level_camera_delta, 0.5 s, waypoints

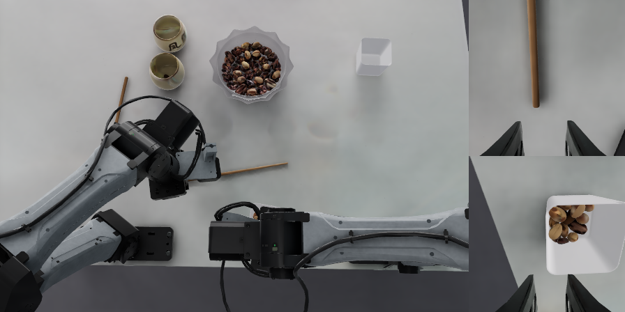R 36 771 24, -1 100 6, 18 -5 98, 24. L -152 812 145, 10 100 -2, 16 -4 -99, 31. Camera 872, -4 97 23, 100 4 0

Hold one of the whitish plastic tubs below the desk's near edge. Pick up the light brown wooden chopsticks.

R508453498502500508501 L507455510504500497501
